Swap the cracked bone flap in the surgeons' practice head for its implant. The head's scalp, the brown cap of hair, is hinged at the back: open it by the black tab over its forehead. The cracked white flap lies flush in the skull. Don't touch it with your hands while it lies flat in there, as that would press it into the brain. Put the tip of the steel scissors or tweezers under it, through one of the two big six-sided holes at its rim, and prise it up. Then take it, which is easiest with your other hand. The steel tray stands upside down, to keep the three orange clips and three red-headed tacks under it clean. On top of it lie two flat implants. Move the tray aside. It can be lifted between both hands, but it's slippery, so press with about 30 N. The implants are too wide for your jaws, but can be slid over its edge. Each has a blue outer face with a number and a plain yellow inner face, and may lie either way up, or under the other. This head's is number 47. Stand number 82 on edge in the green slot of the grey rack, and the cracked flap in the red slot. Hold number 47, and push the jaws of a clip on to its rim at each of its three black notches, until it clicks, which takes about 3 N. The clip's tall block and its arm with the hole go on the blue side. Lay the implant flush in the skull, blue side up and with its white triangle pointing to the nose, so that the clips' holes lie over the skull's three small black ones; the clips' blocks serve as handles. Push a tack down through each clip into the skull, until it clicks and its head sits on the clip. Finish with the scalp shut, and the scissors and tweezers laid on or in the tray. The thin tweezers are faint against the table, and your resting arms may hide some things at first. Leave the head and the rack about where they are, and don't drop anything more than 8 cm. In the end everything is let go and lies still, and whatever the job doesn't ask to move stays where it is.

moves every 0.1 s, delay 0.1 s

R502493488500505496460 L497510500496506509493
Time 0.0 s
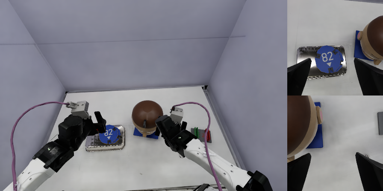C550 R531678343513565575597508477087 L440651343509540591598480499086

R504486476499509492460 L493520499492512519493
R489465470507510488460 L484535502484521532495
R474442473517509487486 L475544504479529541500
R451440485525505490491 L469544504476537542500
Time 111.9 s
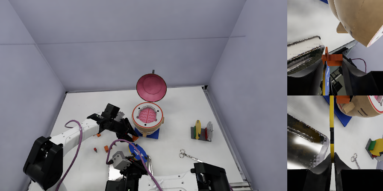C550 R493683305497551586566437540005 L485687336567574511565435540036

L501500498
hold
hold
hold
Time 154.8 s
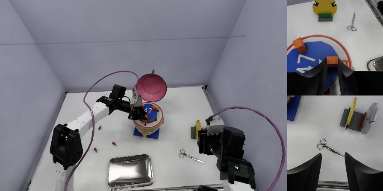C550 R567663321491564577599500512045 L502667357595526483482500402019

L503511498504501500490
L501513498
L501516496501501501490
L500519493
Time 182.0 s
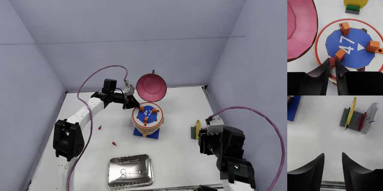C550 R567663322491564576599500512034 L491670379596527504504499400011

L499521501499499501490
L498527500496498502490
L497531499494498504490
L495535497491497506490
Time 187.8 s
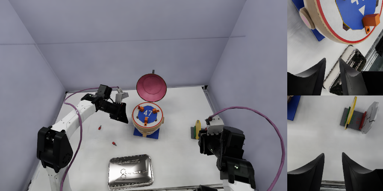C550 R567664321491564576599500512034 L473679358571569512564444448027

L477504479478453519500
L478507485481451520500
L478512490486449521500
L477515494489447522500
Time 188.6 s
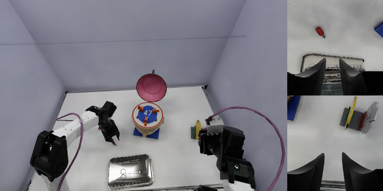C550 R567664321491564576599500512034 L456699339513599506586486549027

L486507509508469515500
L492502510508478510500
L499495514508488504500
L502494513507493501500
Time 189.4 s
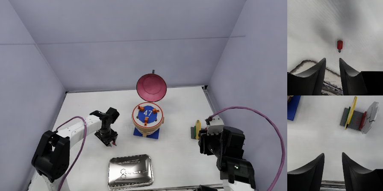C550 R567664321491564576599500512034 L448707336485599506561504579027

L508491512505501497500
L507491512505501497500
L506492512505500497500
L506493511504500498500
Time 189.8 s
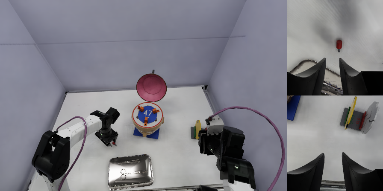C550 R567664321491564576599500512034 L449706337485599507561503579027

L504495508503500498500
L502496504
hold
hold
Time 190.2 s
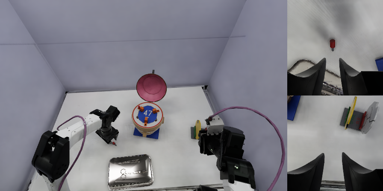C550 R567664321491564576599500512034 L450705339487599511561499579027

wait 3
L499510502495502492500
L499520505489504484500
L496527506489503485500
L493534506490501489500
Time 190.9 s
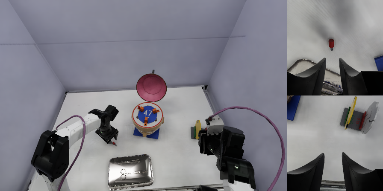C550 R567664321491564576599500512034 L450706340493599508561498579027

L498531500494502494500
L503528495495503496500
L502522491496503498500
L500519490495502499500
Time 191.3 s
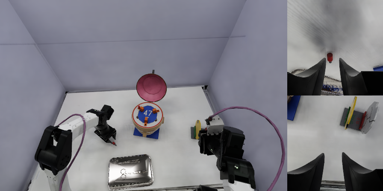C550 R567664321491564576599500512034 L448712343499600504560497580027

L500515490495502499500
L500512491496502499500
L500512491495502499500
L499512490495502499500
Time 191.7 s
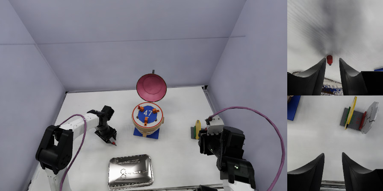C550 R567664321491564576599500512034 L448714343500600504560497580027

L499511490495502500500
L499507492497501500500
L500502497
L499501498
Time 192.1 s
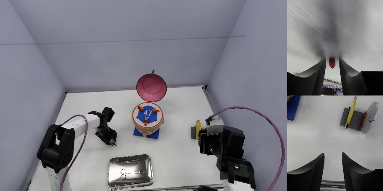C550 R567664321491564576599500512034 L448716341500600501561499579027

L499501498
L499501498
L499501498
L499501498
L500501498
L500501498
L499501498
L499501498
L499501498
L499501498499500500481
L499501498499500500481
L499501499499500500486
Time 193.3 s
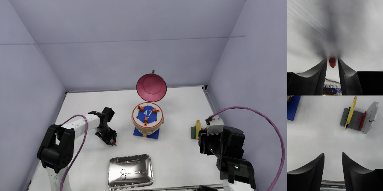C550 R567664321491564576599500512034 L448716341501600501562499579017

hold
hold
hold
L499501499500500501489
L499501499500500501489
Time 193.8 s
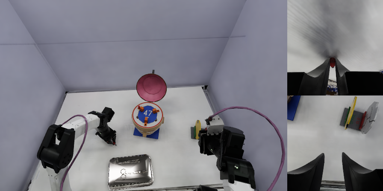C550 R567664321491564576599500512034 L448716341501600501562498579011

L499501499500500501489
hold
L498501500
L498488500502503502490
L499474501505507504490
L508460509519519507490
L518447518534531510490
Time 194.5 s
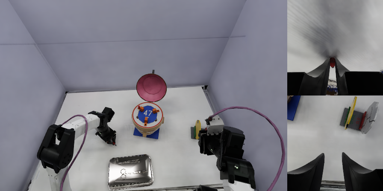C550 R567664321491564576599500512034 L448716340500600501564499577011

L531434521548539510490
L538428523555542510490
L540424524559540510490
L542420527562537510490
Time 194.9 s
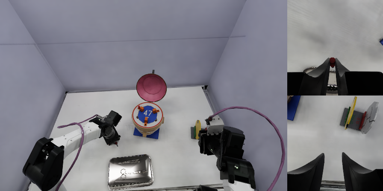C550 R567664321491564576599500512034 L456703338496594535589487544011

L547413528565531509490
L553403529567527506490
L559401531564519503490
L561401532560513500490
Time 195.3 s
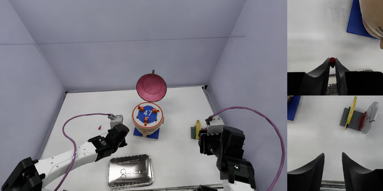C550 R567664321491564576599500512034 L467691338506570571599488504011

L560404533555506496490
L559410531550502494490
L554425528542498492490
L552432526538497490490
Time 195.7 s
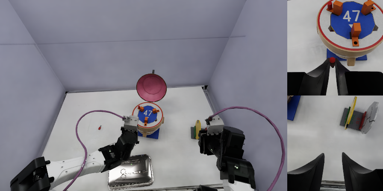C550 R567664321491564576599500512034 L487674345518528594598501481011

L541447520528497488490
L530462514520498487490
L519463510514499486490
L519463509510502484490
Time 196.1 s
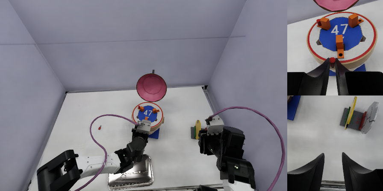C550 R567664321491564576599500512034 L496673348514510598598512484011

L518462509509503484490
L518463509508504484490
L517463509507504484490
L517463509507504484490
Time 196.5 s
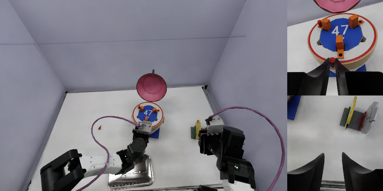C550 R567664321491564576599500512034 L496673348513508599598513486011

L517463509507504484490
L518463509507504483490
L517463509507504484490
L517463509507504484490
L517463508507504484490
L517463508507504484490
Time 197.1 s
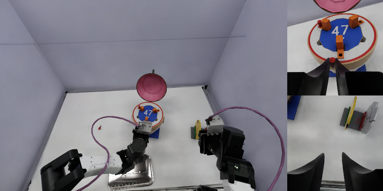C550 R567664321491564576599500512034 L496673348513508599598513486011

L517463509507504484490
L500500500500500500490
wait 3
L499498495
L496496490
L496488489501501498490
L497477491502501495490
L499467493503502493490
L501458497504502489490
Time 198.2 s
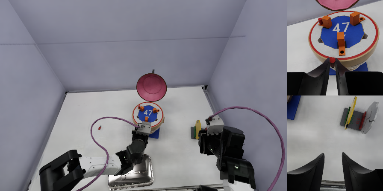C550 R567664321491564576599500512034 L495674347513509599598514486011

L506458503505503487490
L512463508506503485490
L516472513506502486490
L519476517506501486490
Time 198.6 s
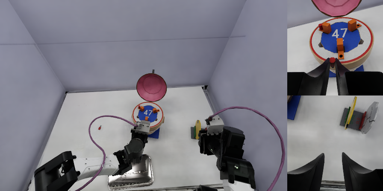C550 R567664321491564576599500512034 L496669347516506598598510483011

L514479515505500488490
L509481509504500490490
L506477504504500491490
L506474503504500490490
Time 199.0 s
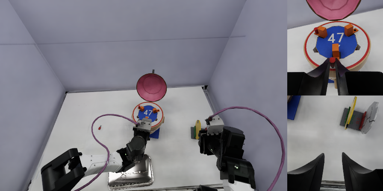C550 R567664321491564576599500512034 L499670351517504598598507483011

L505475503504500491490
L505476503504500491490
L504478503503500492490
L502483502502500494490
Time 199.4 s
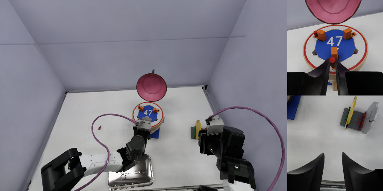C550 R567664321491564576599500512034 L500667351517502598598503483011

L500489501501500496490
L499493500
L498495500
L498495500
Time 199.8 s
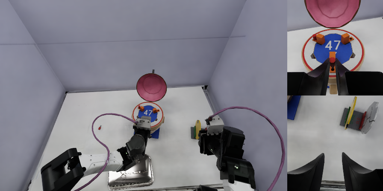C550 R567664321491564576599500512034 L500665352517500598598500483011

L498496500
hold
hold
L500503499
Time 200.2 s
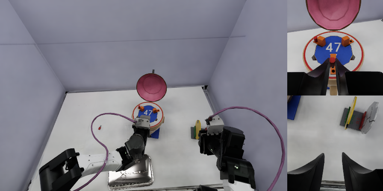C550 R567664321491564576599500512034 L500663352517499599599498483011

L500503499
L500503499
L500503499
L500503499
L500503499
L500503499
L500503499
L501505501502500501490
L502506503505500500490
L502510503504500500490
L502519503503500503490
L501526502500500505490
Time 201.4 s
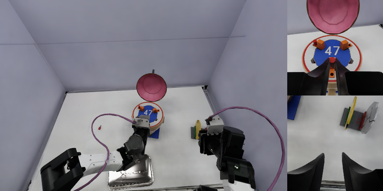C550 R567664321491564576599500512034 L501661352517495598598495483011

L500528501499500506490
L499524500499500506490
L498521500499500505490
L498518500499500505490
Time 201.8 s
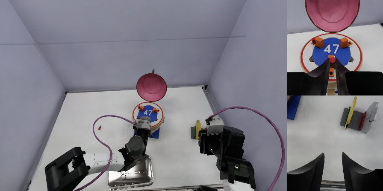C550 R567664321491564576599500512034 L501664352517494598598496483011

L498518500499500505490
L498518500499500505490
L498518500499500505490
L499517500499500505490
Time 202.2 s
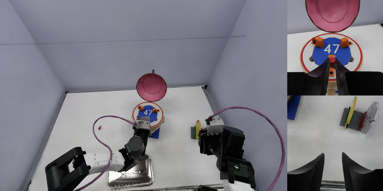C550 R567664321491564576599500512034 L501665352517494598598496483011

L499510501499500504490
L500502501
L499498501
L500498500
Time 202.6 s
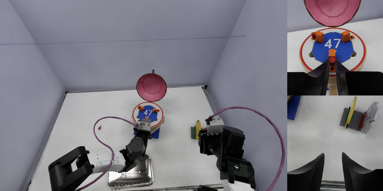C550 R567664321491564576599500512034 L501669352517496598599501483011

L500498500
L500498500
L500498500
hold
L500498500
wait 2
L500500500
L500503500500500498490
L500506500
L499509500
L499513500
L499517500500500500490
L498527500498500504490
